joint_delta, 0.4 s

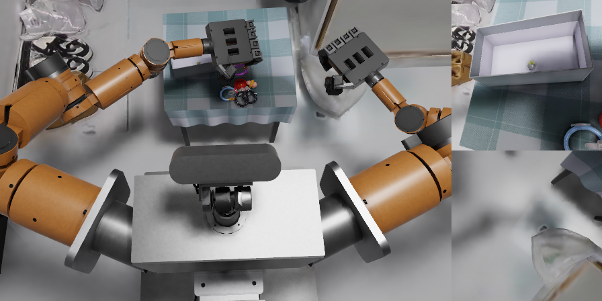R joints 97 -41 41 102 -79 -42 -63, 450 -348 124, 8 8 -99, -99 8 -7, 34, tips -96 -77 146, -93 -111 149, -68 -127 147, -37 -90 43, -19 -109 35. L joints -142 -86 -48 46 -106 -24 -85, 494 -54 108, 11 18 -98, 77 -64 -3, 53, tips -94 72 151, -109 132 152, -79 143 152, -37 90 43, -19 109 34. Camera -219 0 1279, 34 -1 -94, -4 -100 -1

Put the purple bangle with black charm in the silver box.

R500500500500500500500499t500500500i500500500m500500500r500500500l500500500 L463520543517509509433498t500500500i500500500r500500500l500500500
